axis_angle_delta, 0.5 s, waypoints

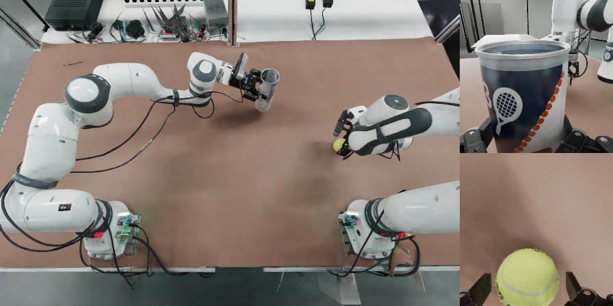R 317 -495 31, -1 0 -100, 87 -48 -1, 86. L 521 -141 176, -24 -94 -25, -97 25 0, 74. Camera -54 19 936, 35 1 -94, 0 -100 -1

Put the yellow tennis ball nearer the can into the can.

right position: 0.5 0.4 -0.5; rotation: 0.01 -0.84 -0.55 0.8; gripper: 4.6
left position: 0.0 0.0 0.0; rotation: -0.86 0.37 0.35 0.1; gripper: 3.4
